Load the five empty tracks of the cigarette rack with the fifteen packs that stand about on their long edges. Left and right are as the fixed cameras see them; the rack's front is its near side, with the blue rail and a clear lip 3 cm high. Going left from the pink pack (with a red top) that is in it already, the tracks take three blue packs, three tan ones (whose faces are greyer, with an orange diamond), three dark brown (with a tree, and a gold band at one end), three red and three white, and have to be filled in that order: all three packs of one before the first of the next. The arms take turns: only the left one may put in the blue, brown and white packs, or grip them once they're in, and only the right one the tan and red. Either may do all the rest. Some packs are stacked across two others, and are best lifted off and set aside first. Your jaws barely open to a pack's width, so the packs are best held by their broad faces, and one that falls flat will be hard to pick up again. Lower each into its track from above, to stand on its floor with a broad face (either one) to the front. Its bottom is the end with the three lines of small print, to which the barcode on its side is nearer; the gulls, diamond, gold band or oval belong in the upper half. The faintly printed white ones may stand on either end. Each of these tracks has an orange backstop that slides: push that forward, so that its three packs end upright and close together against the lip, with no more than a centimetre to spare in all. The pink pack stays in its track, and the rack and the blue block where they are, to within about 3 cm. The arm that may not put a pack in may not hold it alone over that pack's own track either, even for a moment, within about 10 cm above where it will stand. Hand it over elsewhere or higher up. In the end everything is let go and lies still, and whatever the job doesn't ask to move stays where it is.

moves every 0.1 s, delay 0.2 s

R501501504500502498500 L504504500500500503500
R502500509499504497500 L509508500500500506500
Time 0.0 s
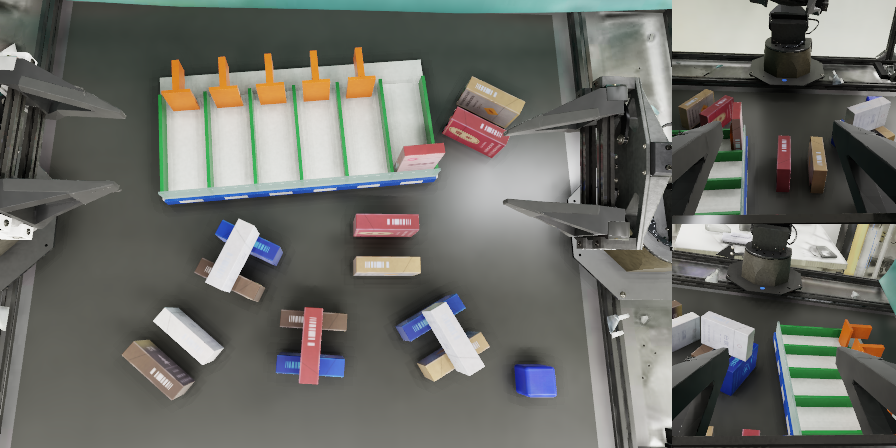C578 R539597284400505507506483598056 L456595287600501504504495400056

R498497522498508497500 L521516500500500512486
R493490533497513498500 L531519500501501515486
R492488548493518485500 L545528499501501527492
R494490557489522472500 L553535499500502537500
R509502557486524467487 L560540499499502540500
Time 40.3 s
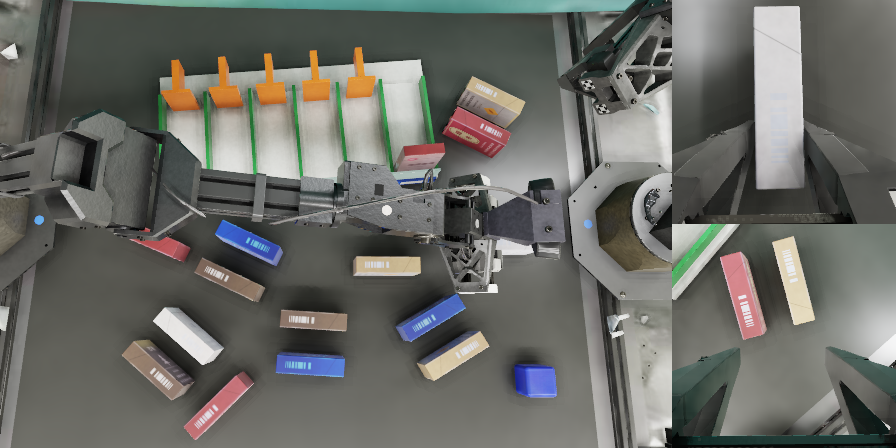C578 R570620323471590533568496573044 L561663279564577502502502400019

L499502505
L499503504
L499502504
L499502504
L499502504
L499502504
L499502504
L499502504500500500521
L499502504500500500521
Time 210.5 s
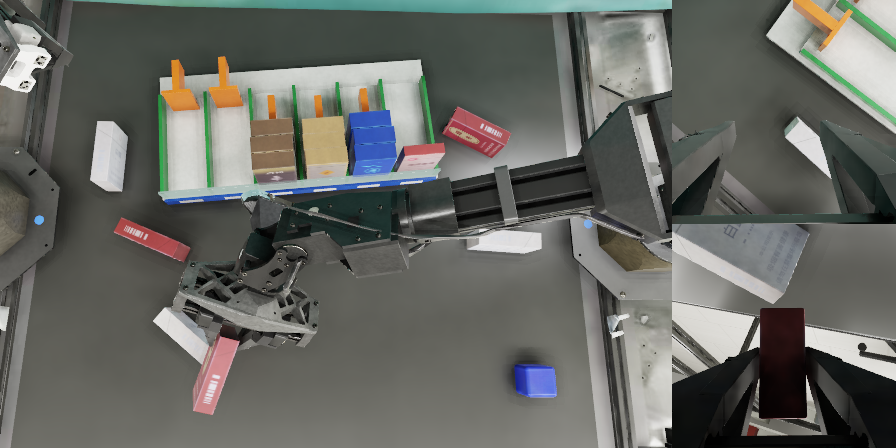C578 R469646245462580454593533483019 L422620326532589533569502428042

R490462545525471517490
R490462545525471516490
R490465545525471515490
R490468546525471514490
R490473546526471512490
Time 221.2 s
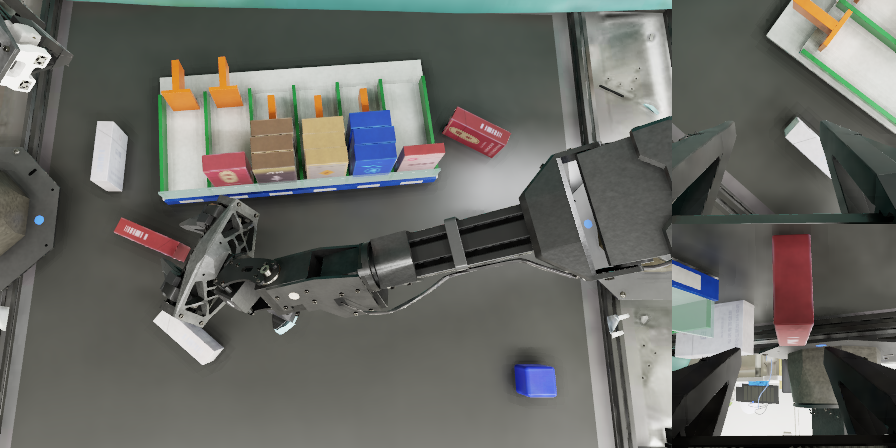C578 R450655273430566525464497407043 L422620326532589533569502428042

R497497500
R498496500
R498497500
R498497500
R498497500
R499498500
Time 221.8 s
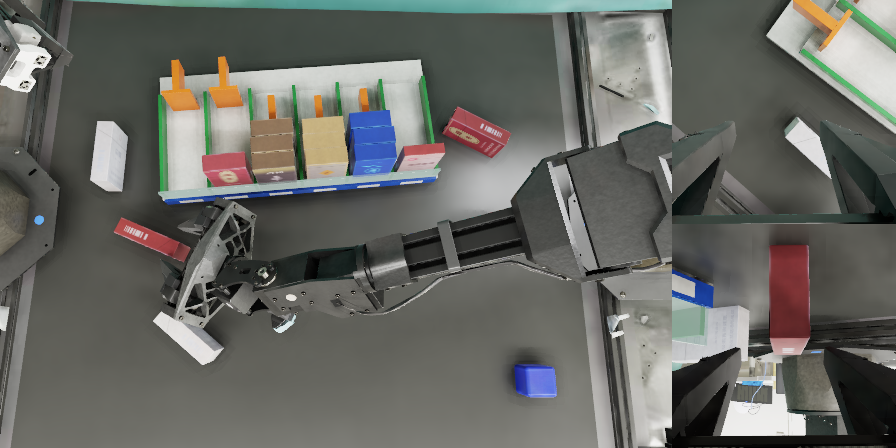C578 R449656273429566525465498406043 L422620326532589533569502428042

hold
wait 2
R497506500
R494511500
R492519501
R492526502
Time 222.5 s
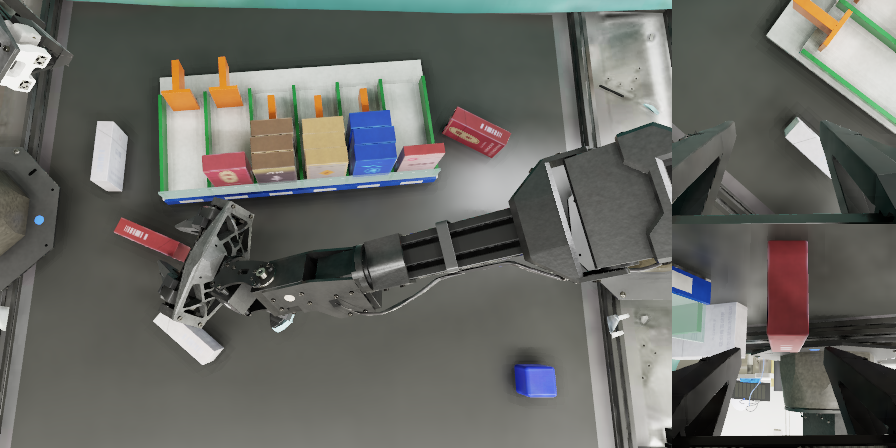C578 R448657273429566525466499406043 L422620326532589533569502428042

R493523502
R495517504
R496508504
R498502505
R499500505
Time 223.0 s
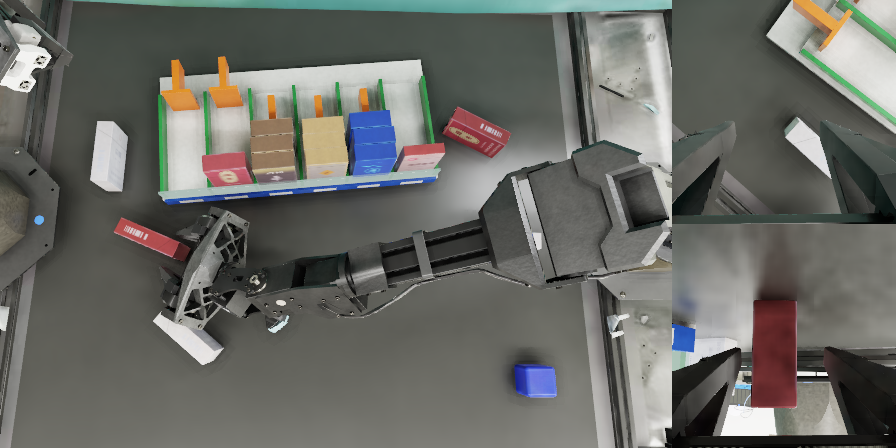C578 R446666272429566524467500406043 L422620326532589533569502428042

R499498504
R499498504
R499498505
R500499504
R500499502
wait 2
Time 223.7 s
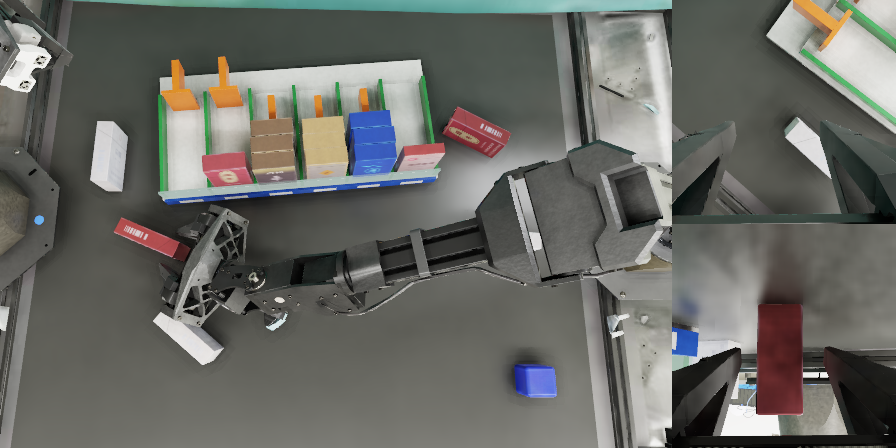C578 R445667273429566525466499406043 L422620326532589533569502428042

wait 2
R500500499500499500468
R500500499500499500468
R500500500500500500479
R501500500500500500491
R501500501500500500491
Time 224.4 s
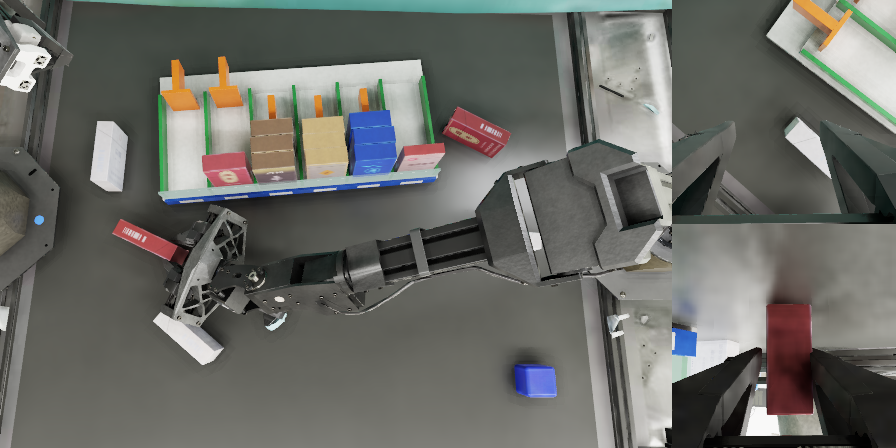C578 R445666273429566524466498406020 L422620326532589533569502428042

R501500500500500500491
R501494500
R500487501
R500473500
R500459500
R500451505494508503490
R501449508488515505490
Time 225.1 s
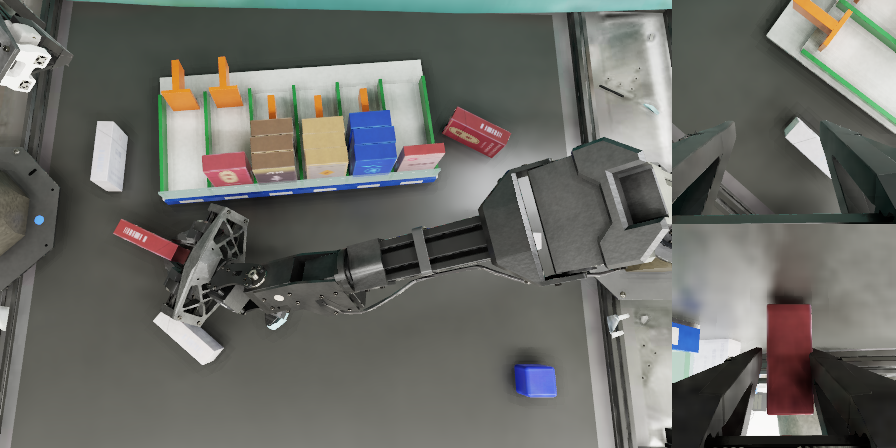C578 R446666273430567524467499406020 L422620326532589533569502428042

R502453514481523507490
R504456518476528508490
R505459521474531508490
R505461521473532508490
R505463521473532508490
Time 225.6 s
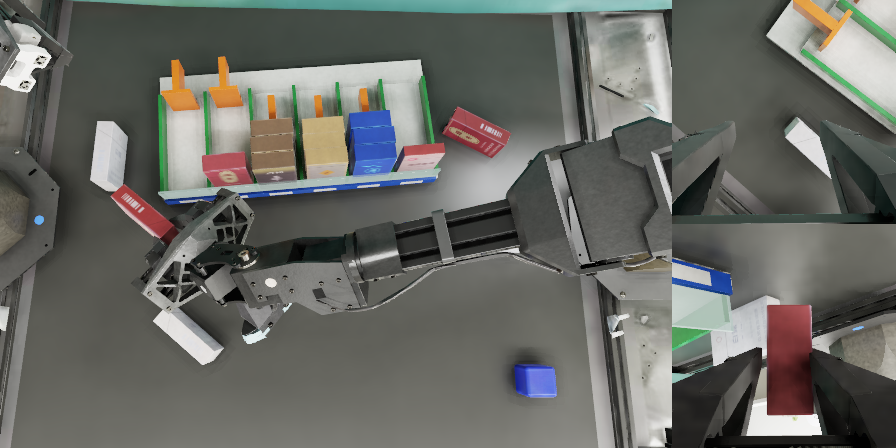C578 R448650277435570529441477422020 L422620326532589533569502428042

R505465520472532508490
R505465520472532509490
R505465520473532509490
R505465520473532508490
R505466519473532508490
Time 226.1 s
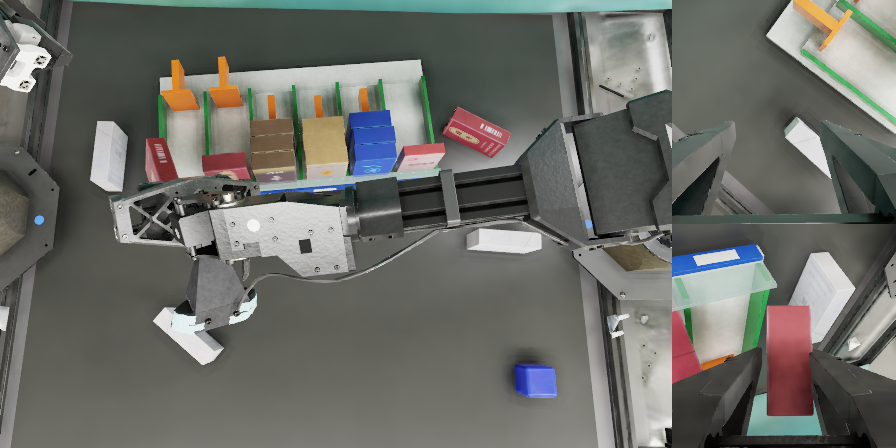C578 R451640286445578530417450476020 L422620326532589533569502428042

R505468520472532508490
R505469520472532508490
R505471521473532507490
R505472521473531507490
R505476520472531506490
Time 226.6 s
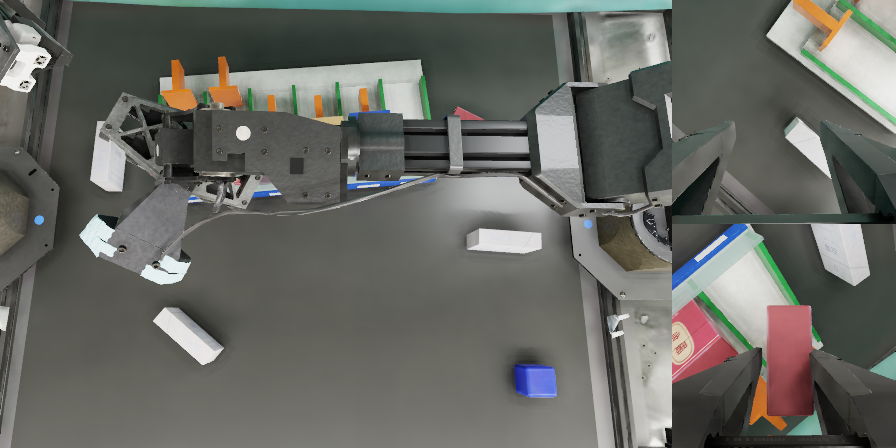C578 R453630295452585524425447539020 L422620326532589533569502428042

R505480520471531505490
R505484521471531504490
R505488522472530503490
R505493520474528502490
R504498518475525501490
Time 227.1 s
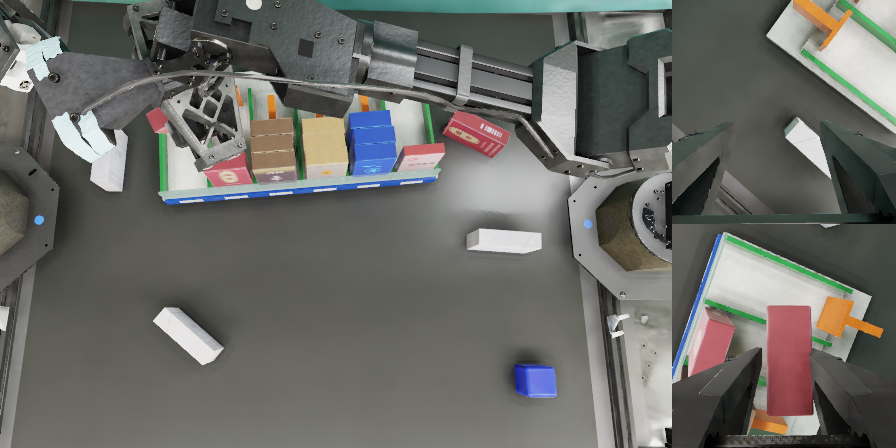C578 R456620305456589511461470587020 L422620326532589533569502428042

R501508510483516501490
R499516505490508501490
R498516499496503501490
R498509496
R498498495
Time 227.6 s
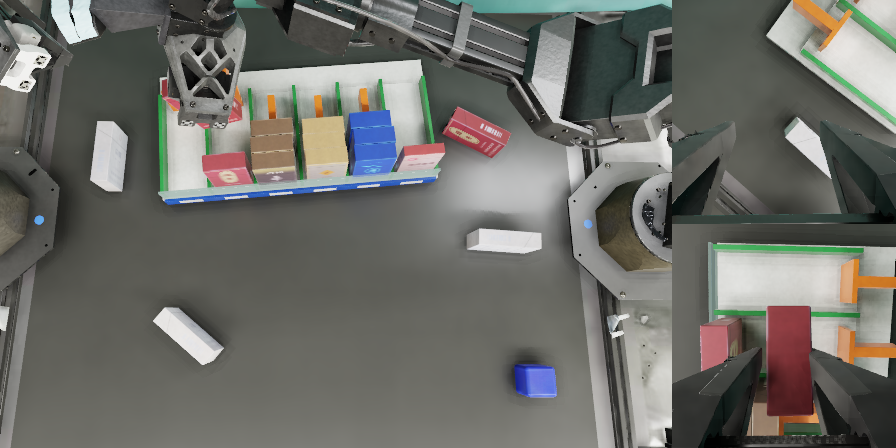C578 R458623312458591500489494599020 L422620326532589533569502428042

R498492495499500503490
R498488495499500503490
R498488495499500503490
R498488495499500503490
R499488496499500503490
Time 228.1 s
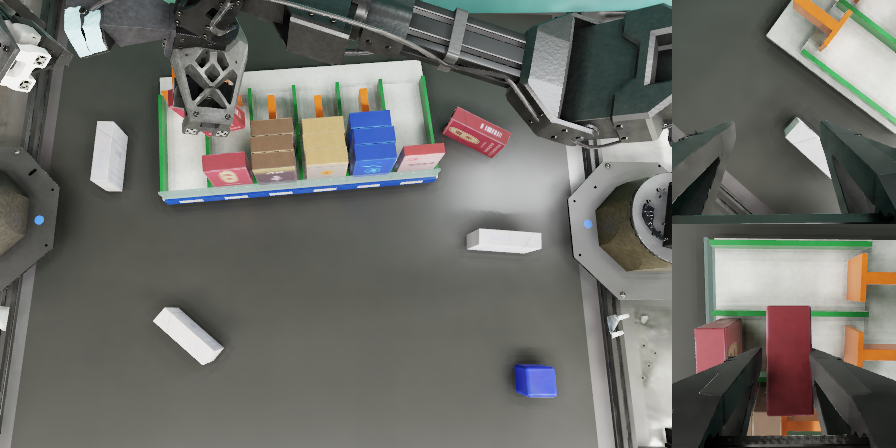C578 R458628312459591500490496599019 L422620326532589533569502428042

R499491496
R499494497
R499498499
R499498499
hold
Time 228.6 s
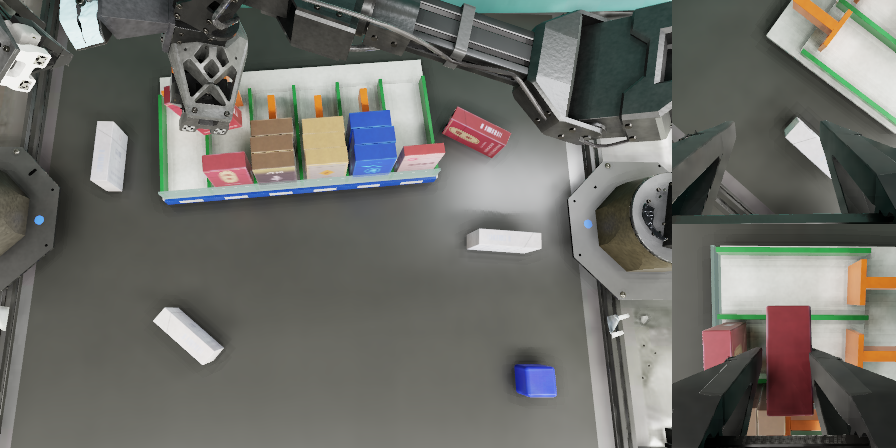C578 R458625312457590499490496599019 L422620326532589533569502428042

hold
hold
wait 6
R502513499501500501490
R503525497501500503490
R505531497
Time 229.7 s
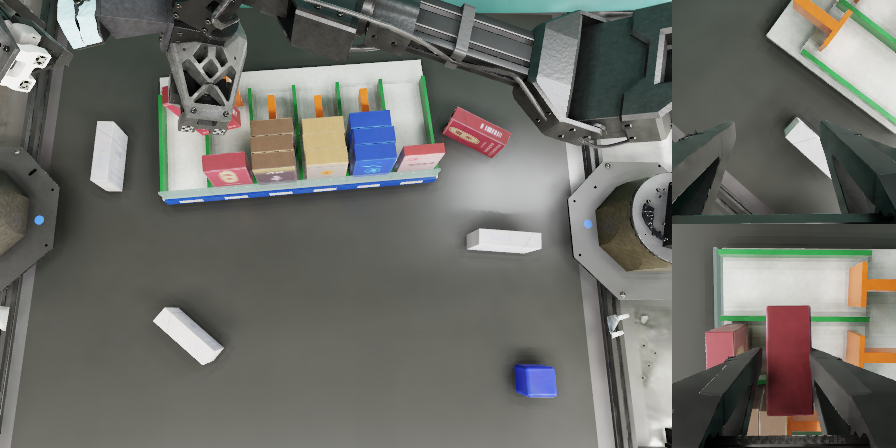C578 R457625311457590499490496599019 L422620326532589533569502428042

R507531497
R506528499
R504524500
R503519500
R502518500
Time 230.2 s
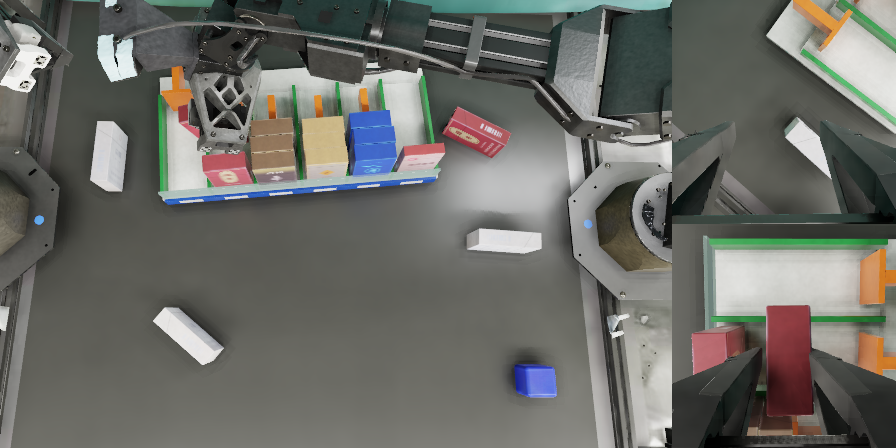C578 R459636311454589500491496599019 L422620326532589533569502428042

R500516500
R499516500
R498519499
R497522498
R499522498499500499490
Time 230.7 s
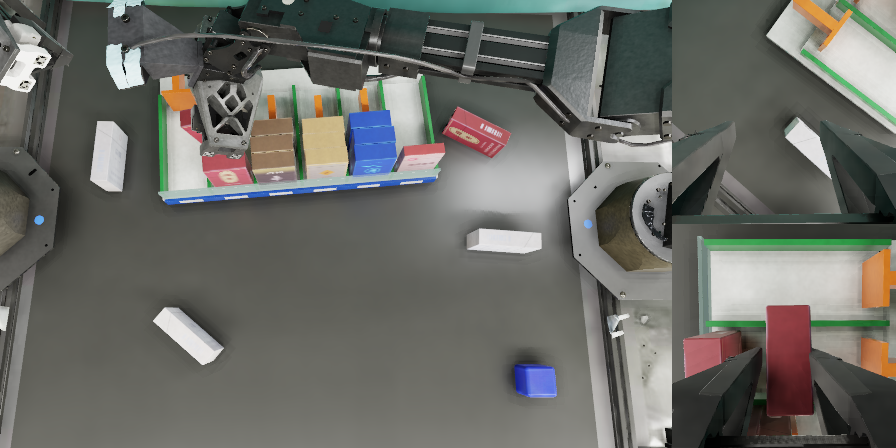C578 R458639311452588500491495599019 L422620326532589533569502428042

R501520499499500501490
R506519500499500505490
R510515500499499509490
R510506502499500512490
R511504503499501513490
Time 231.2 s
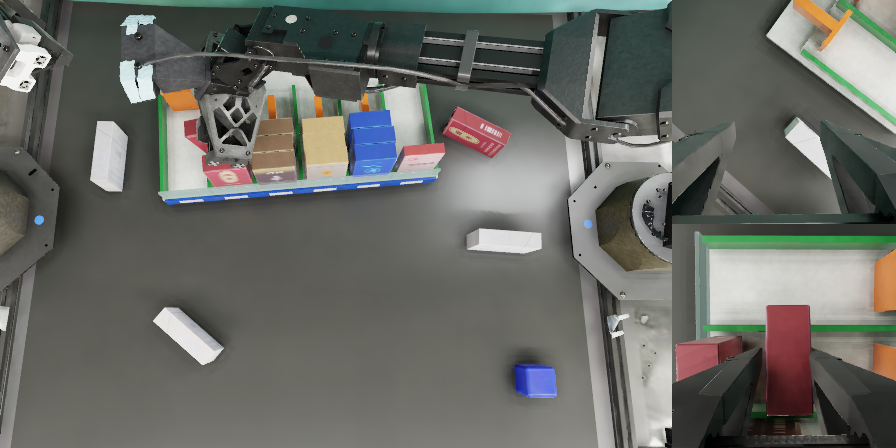C578 R458645310449586499490496599019 L422620326532589533569502428042

R508504504499501508490
R506504504499502503490
R505504504
R504504504
R504505503
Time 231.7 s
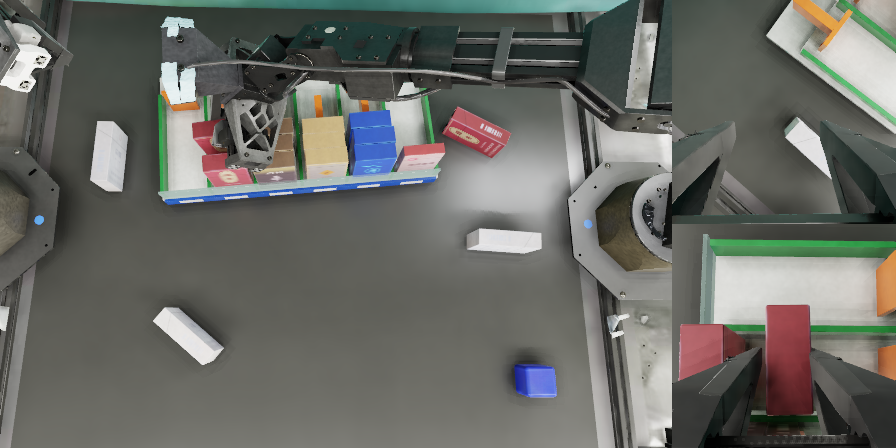C578 R460645309438579498491496599020 L422620326532589533569502428042

R504504503
R503504503
R502502503
R501502502
hold
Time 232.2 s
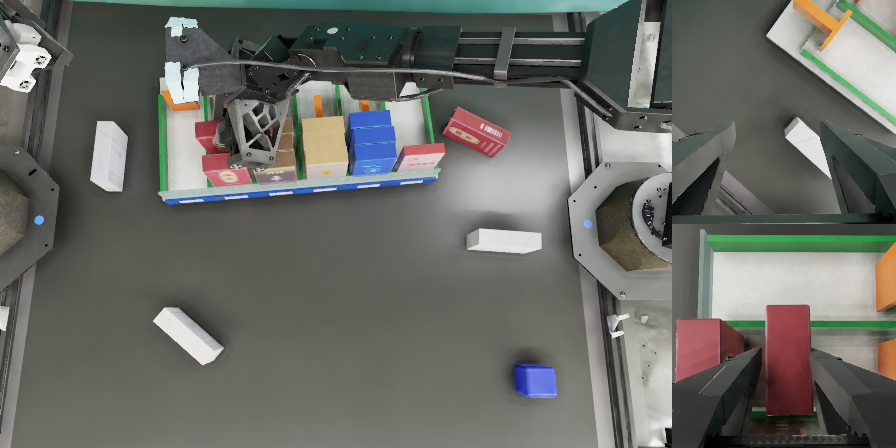C578 R461646310438579498491496600020 L422620326532589533569502428042

hold
hold
R500501499500499500515
R500501500500500500515
R500501500500500500511
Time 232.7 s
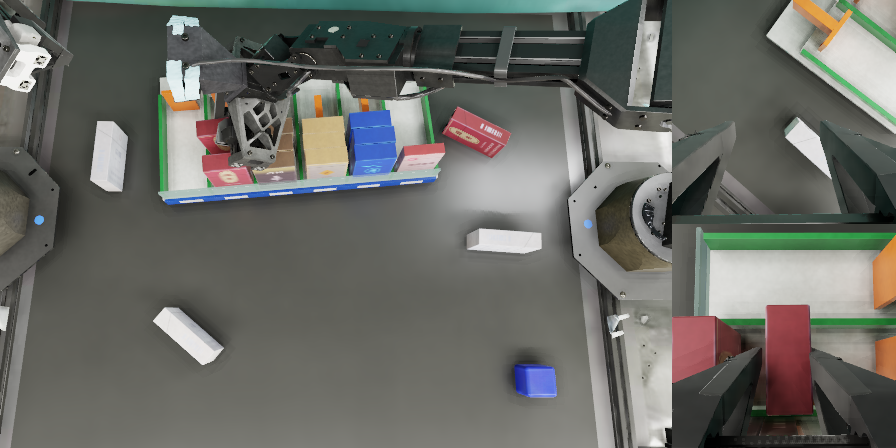C578 R461646310438579498492496600021 L422620326532589533569502428042

hold
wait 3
R502493500
R503486500
R509475500499500499500
R512466501
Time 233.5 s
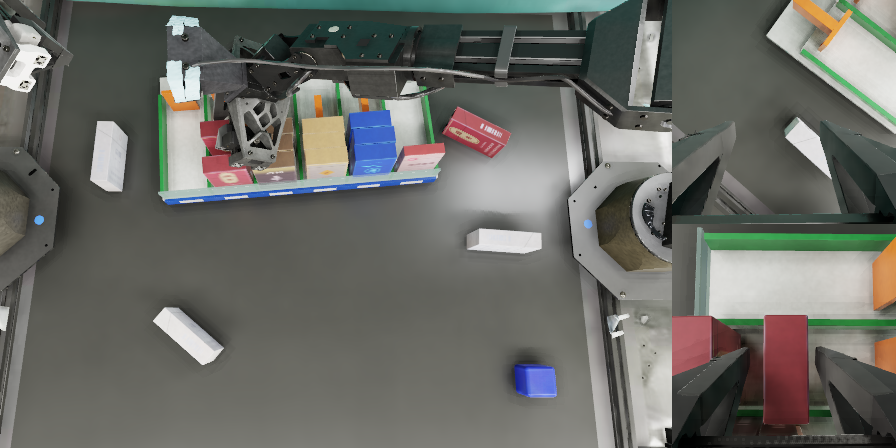C578 R461645310438579498491495599033 L422620326532589533569502428042

R530470503498503494500
R547479505498505490500
R567492506497507485510
R578498507496509482510
R584505507496511481506
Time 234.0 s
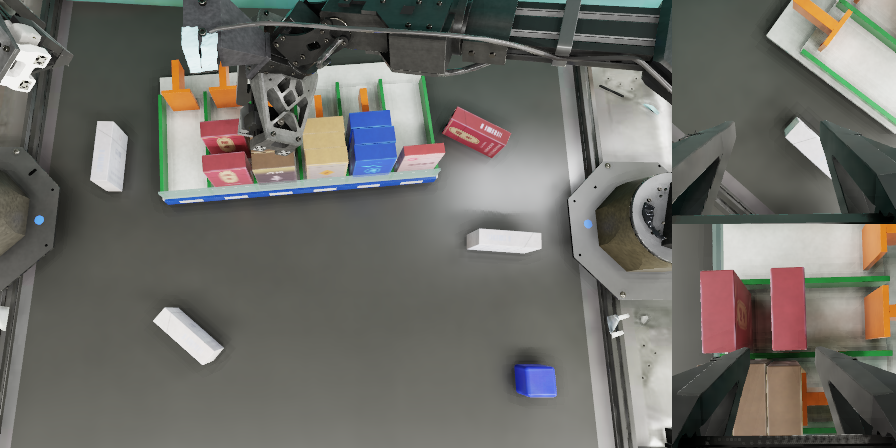C578 R473634311445583498495498600035 L422620326532589533569502428042

R585510507497512481500
R586514507497513481500
R585515507497514480500
R585519508497515480500
R585522507497515480500
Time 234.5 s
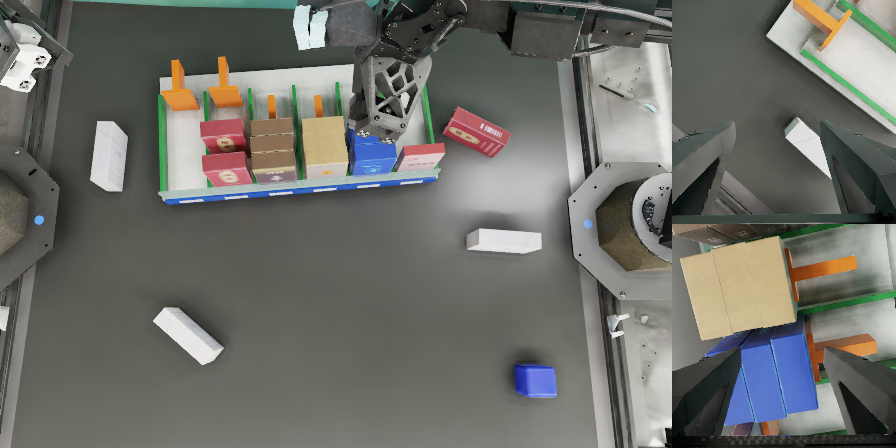C578 R510635315468595502513502599043 L422620326532589533569502428042

R582525507497516481500
R580527506497517482500
R566531504497515484500
R553532503498512486500
R531529500498507491500
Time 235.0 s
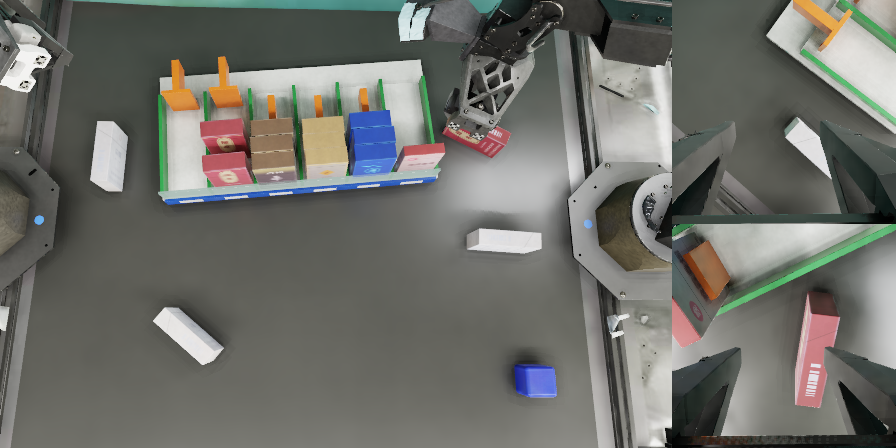C578 R545642319493600504537498593043 L422620326532589533569502428042

R515525499498503494500
R506517499498501496500
R504513499498500496500
R504511499498500496500
R504511498498500496500
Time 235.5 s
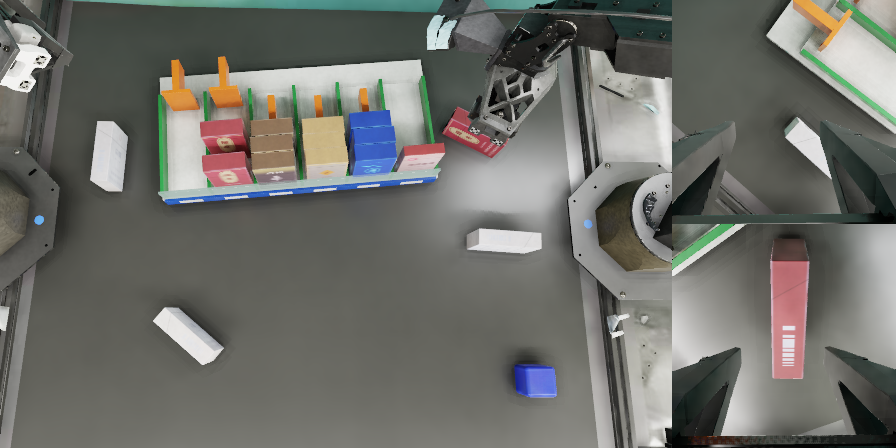C578 R555649320500600504545496589043 L422620326532589533569502428042

R505511498498500496500
R504511498498500496500
R503507499498500497500
R502504499
R501502500
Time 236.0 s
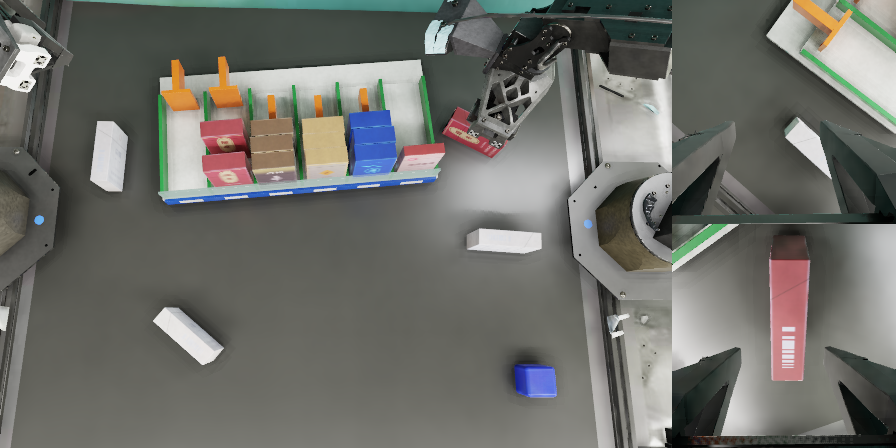C578 R555651320502600503545496589043 L422620326532589533569502428042

hold
hold
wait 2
R501509501
R501518503
R501527502
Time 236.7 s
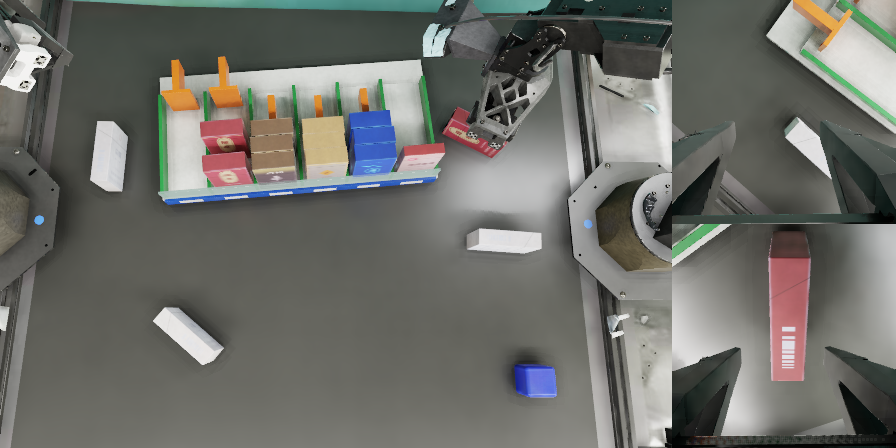C578 R556652320504600502545496589043 L422620326532589533569502428042

R501530501
R501525499
R501519499
R501510499
R501505499
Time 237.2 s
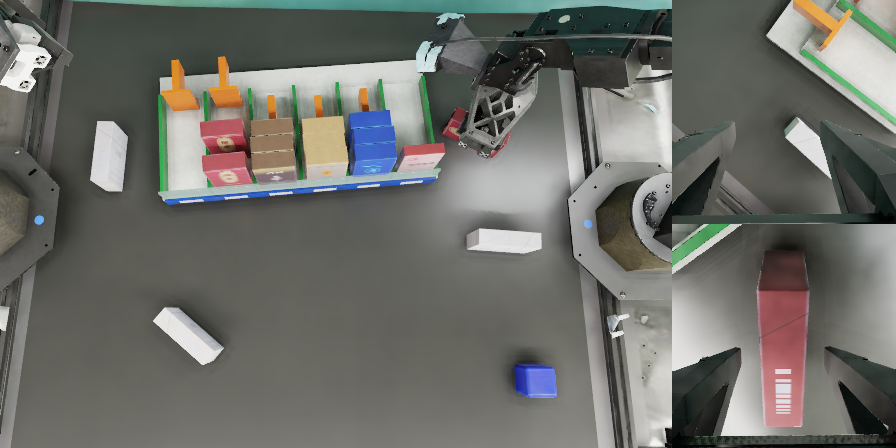C578 R556662321504600502545496589043 L422620326532589533569502428042

hold
hold
hold
hold
hold
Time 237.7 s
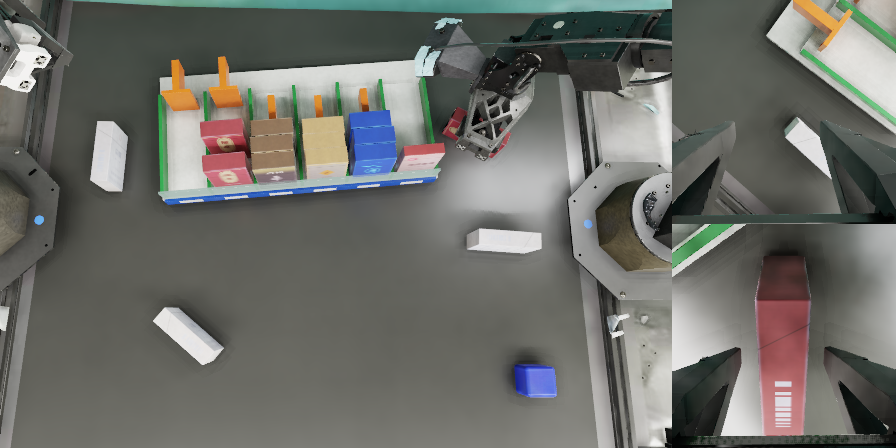C578 R556664321504600503545496589043 L422620326532589533569502428042

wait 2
R500500499500500500467
R500500499500501500467
R499500500500501500480
R500500500500500500491
R500500500500500500491
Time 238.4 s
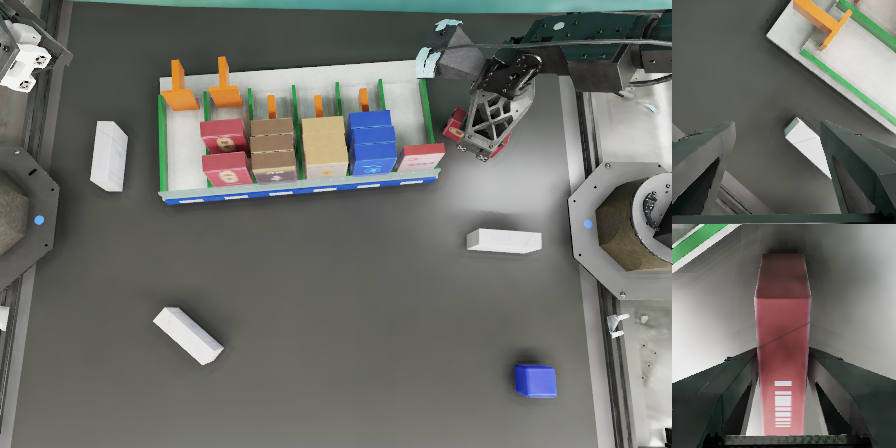C578 R556664320504600503545496589020 L422620326532589533569502428042

R499500500500500500491
R499494500
R500488500
R500480501
R498473503501499502490
R503476508502491502490
R511481512501484502490
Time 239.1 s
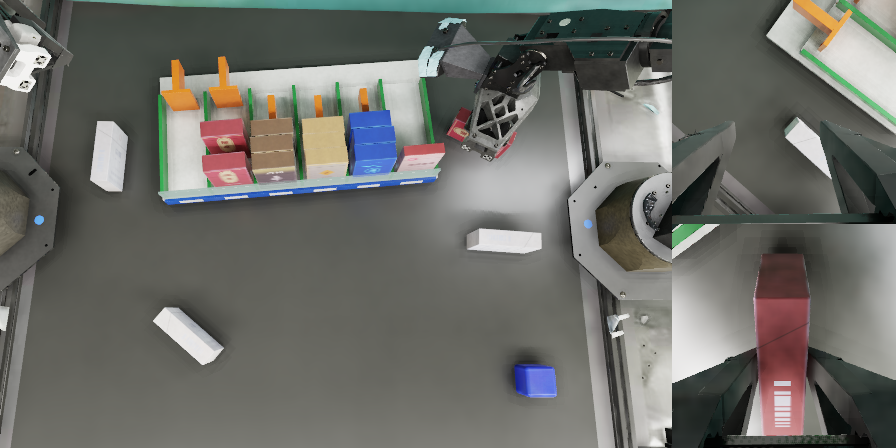C578 R558662320506600501544496590020 L422620326532589533569502428042

R519489517501478502490
R525495519501475501490
R526502517501476501490
R523507515500479501490
R515512510500487501490
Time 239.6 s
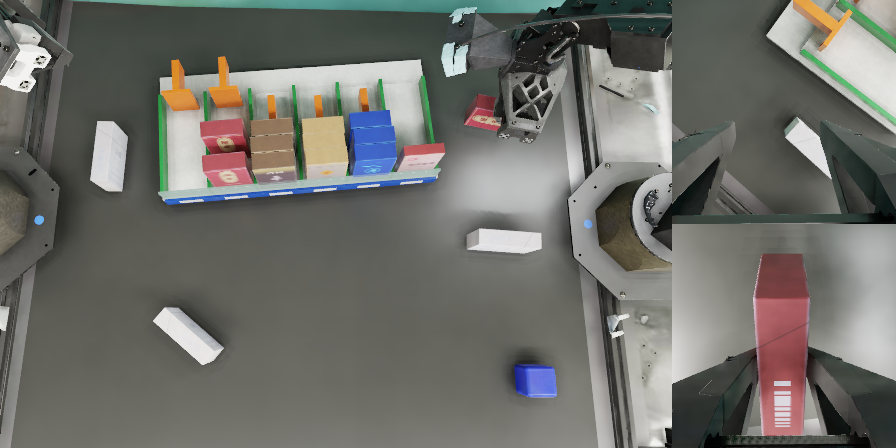C578 R563657324503600503519497598020 L422620326532589533569502428042

R509517506500493500490
R504517502500497500490
R502514501
R502509500
R501504500
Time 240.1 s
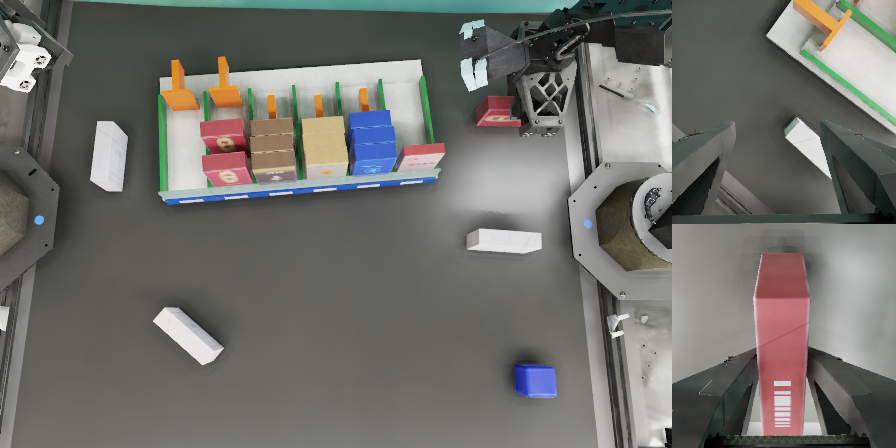C578 R569662328501600504498496600019 L422620326532589533569502428042

hold
hold
hold
R501501500500500500522
R501501500500500500522
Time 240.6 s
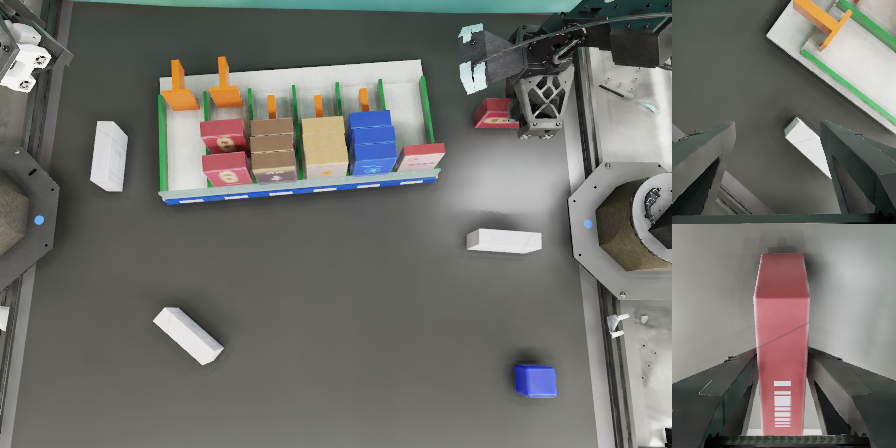C578 R569664328501600504498496600019 L422620326532589533569502428042

R501501500500500500515
hold
hold
hold
hold
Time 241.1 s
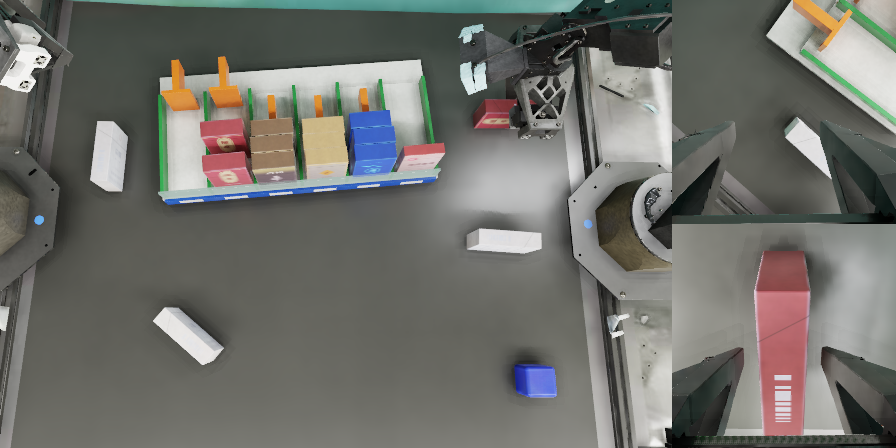C578 R569664328501600504498496600040 L422620326532589533569502428042

R499494500
R500488500
R499476501
R497466502501501501500
R494466504501511499500
R493470504500521497500
R491476503500530494500
R489480502501535493500
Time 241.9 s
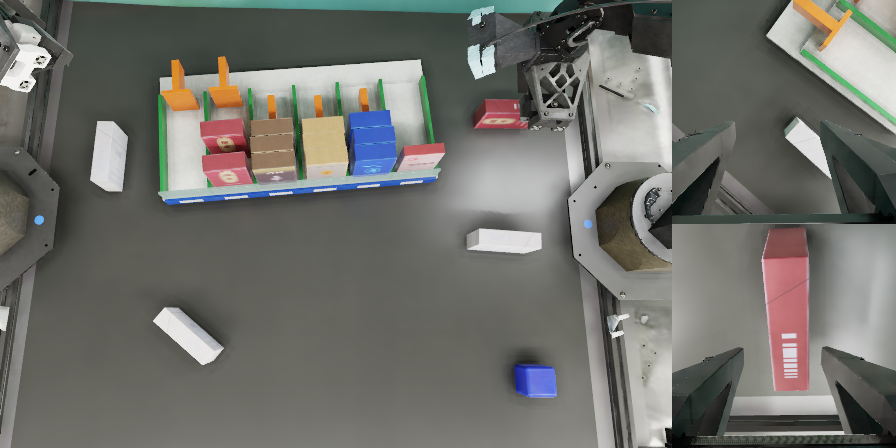C578 R570656327503600502503498600040 L422620326532589533569502428042

R488484502502536491500
R489487502503536491500
R490490502504537490500
R490490502506537490500
R490491503508536489500
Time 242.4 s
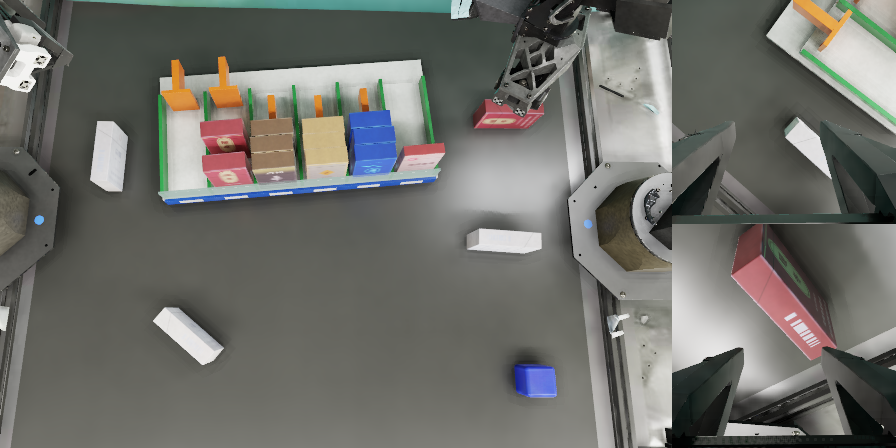C578 R568649328518598496560492579040 L422620326532589533569502428042

R490492502509536489500
R490493502510536489500
R490493503511536489500
R491493503513535489500
R491493503514535489500
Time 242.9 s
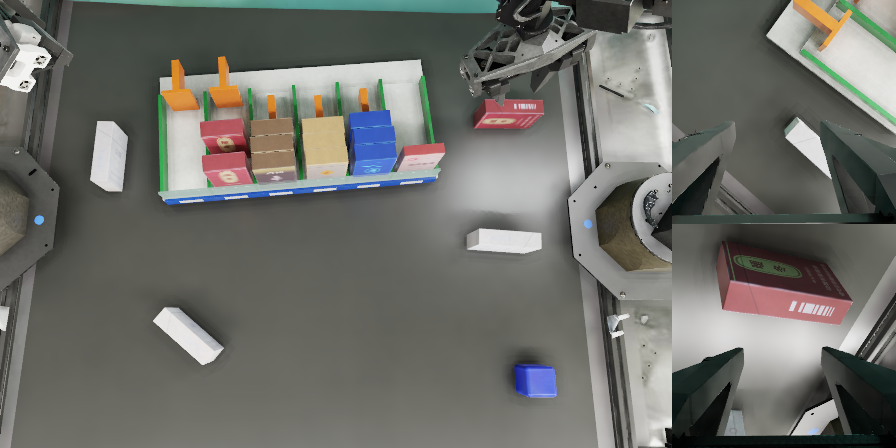C578 R567648328532595493590473535040 L422620326532589533569502428042

R491494503516535489500
R491495502517534488500
R491496502519533488500
R491496502519533488500
R492497502521533489500
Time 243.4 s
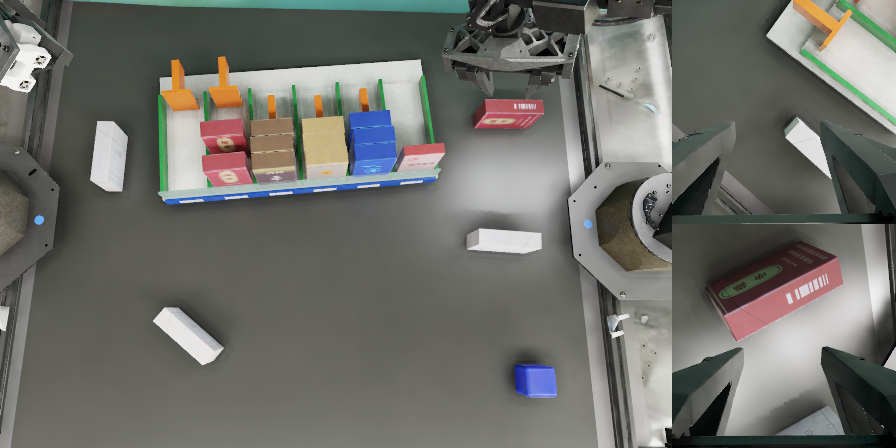C578 R566646328546588489582453467040 L422620326532589533569502428042

R493497502522532489500
R493498503523531489500
R492499502524531489500
R493501502526530490500
R493503502526529490500
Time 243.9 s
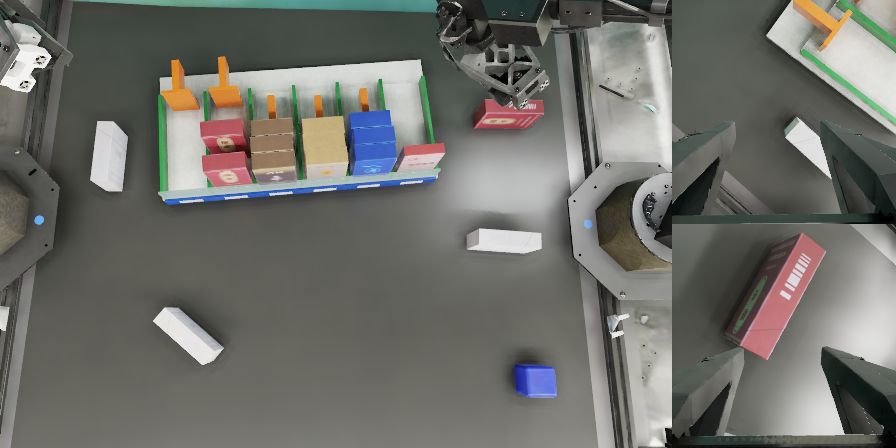C578 R564647328557582489542460418040 L422620326532589533569502428042

R495507502524524491500
R497509502521520493500
R499509501513511496500
R499509502507504498500
R499504501503500499500
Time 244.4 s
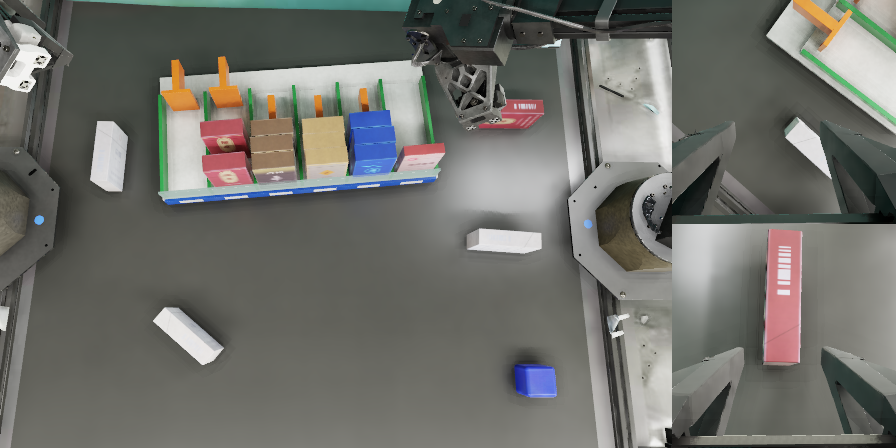C578 R563651327564576492502488401040 L422620326532589533569502428042

hold
R500497500
R500497500
R500497500
R500497499
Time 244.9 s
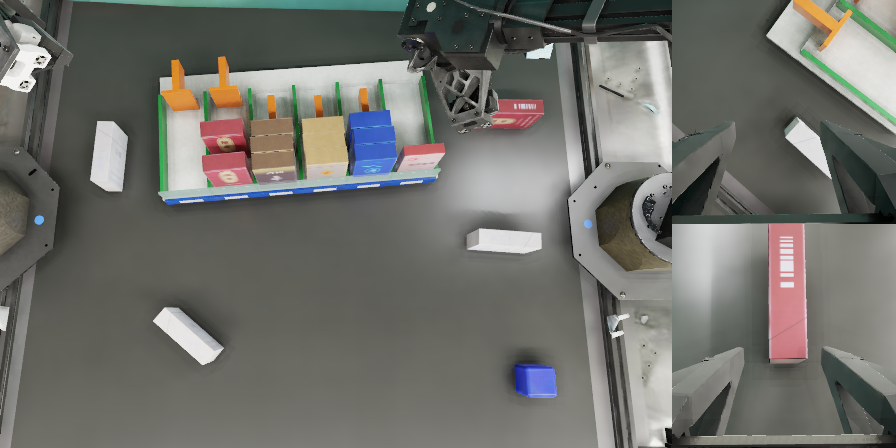C578 R563653328564576493498492400040 L422620326532589533569502428042

R501497499
R501498500
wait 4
R502506499
R504514498500499500500
R505523499
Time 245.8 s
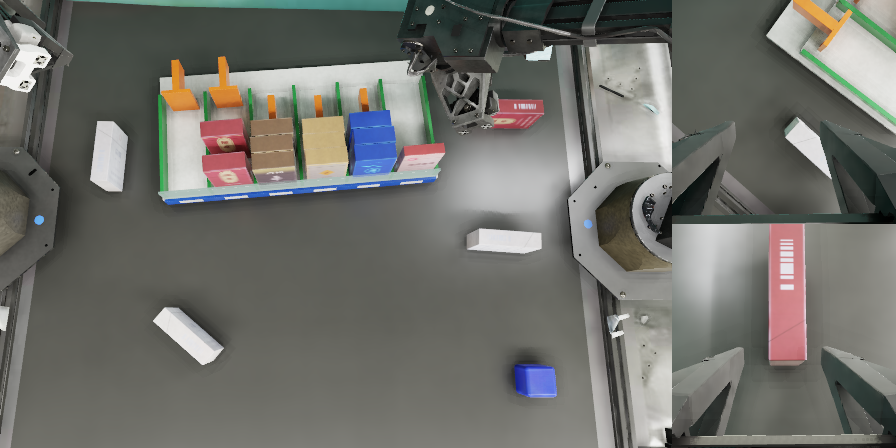C578 R563653328565575494499494400040 L422620326532589533569502428042

R506530499
R506528499
R505523499
R503514500
R503508501
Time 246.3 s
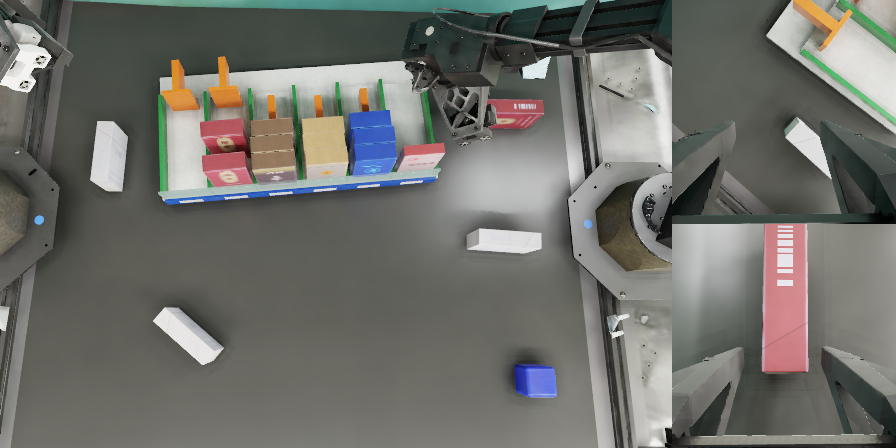C578 R565661327565576495500494400040 L422620326532589533569502428042

R503505500
R502505500
R502505500
R502504500
R501503500
R501502500
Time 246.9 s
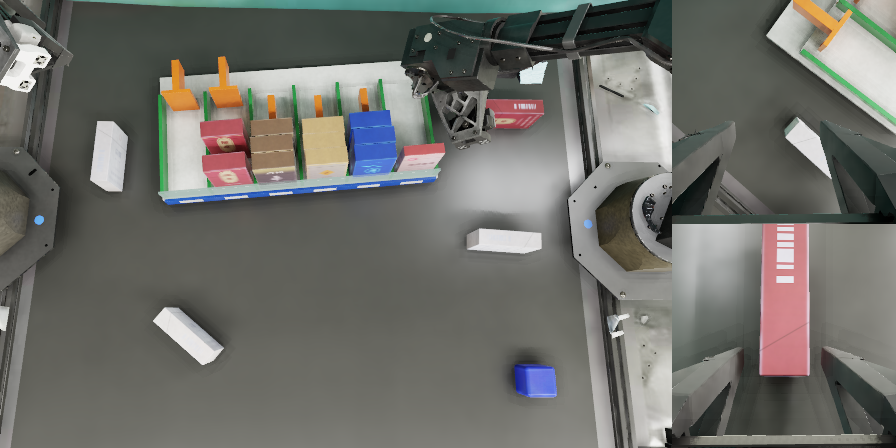C578 R566664327565576496500494400040 L422620326532589533569502428042

hold
hold
hold
R501500501500500500470
R500500501500500501470
R500500500500500501482
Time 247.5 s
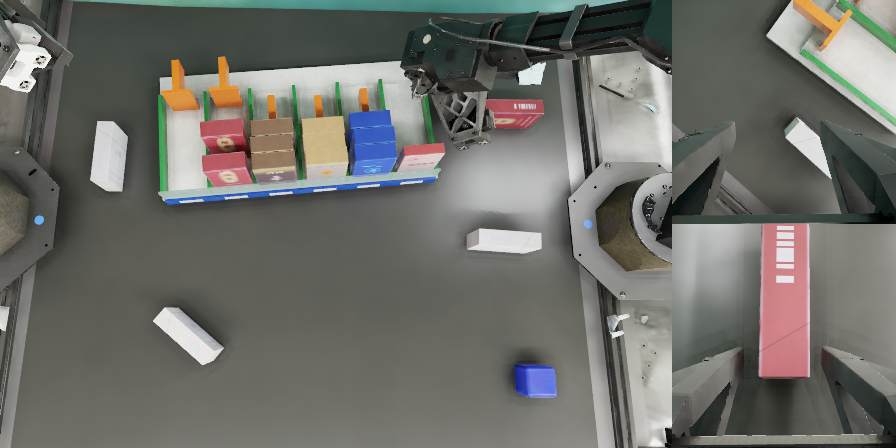C578 R566664327565576495500494400034 L422620326532589533569502428042

R500499500500500500491
R500500500500500500492
R499500500500500501492
R500493500
R500486500
